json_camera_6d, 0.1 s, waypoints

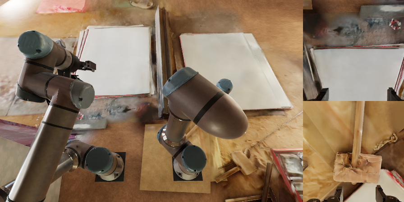R 400 53 1061, 10 43 90, -74 -57 35, 54. L -318 -146 732, 1 2 100, -100 2 1, 88. Camera 1069, -2 -51 -86
{"right": {"position": [0.400, 0.053, 1.061], "rotation": [-0.663, 0.702, -0.261, -0.743, -0.571, 0.350], "gripper": 0.054}, "left": {"position": [-0.318, -0.146, 0.732], "rotation": [0.021, 1.000, -0.023, -1.000, 0.022, 0.013], "gripper": 0.088}}

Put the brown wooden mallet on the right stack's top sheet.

{"right": {"position": [0.378, 0.091, 1.075], "rotation": [-0.707, 0.609, -0.360, -0.706, -0.583, 0.401], "gripper": 0.054}, "left": {"position": [-0.318, -0.146, 0.732], "rotation": [0.021, 1.000, -0.023, -1.000, 0.022, 0.013], "gripper": 0.088}}
